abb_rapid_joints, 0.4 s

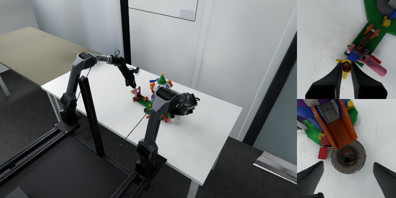R joints -8 109 -64 39 45 -90, 389 -255 79, 26 38 -88, 82 -58 -1, 94. L joints -8 118 -86 -30 47 71, 450 152 90, 22 -37 -90, -86 -51 0, 16. Camera -458 -636 948, 63 45 -63, 59 -81 1
T_ROB_R: MoveAbsJ [-7.5,109.0,-63.7,39.4,45.3,-90.4], vmax, fine, tool0;
T_ROB_R: g_MoveTo 93.8;
T_ROB_L: MoveAbsJ [-8.0,117.9,-86.2,-30.2,47.0,71.1], vmax, fine, tool0;
T_ROB_L: g_MoveTo 16.3;

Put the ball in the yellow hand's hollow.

T_ROB_R: g_MoveTo 94.4;
T_ROB_L: MoveAbsJ [-7.6,120.2,-84.4,-32.1,44.7,74.5], vmax, fine, tool0;
T_ROB_L: g_MoveTo 0.0;
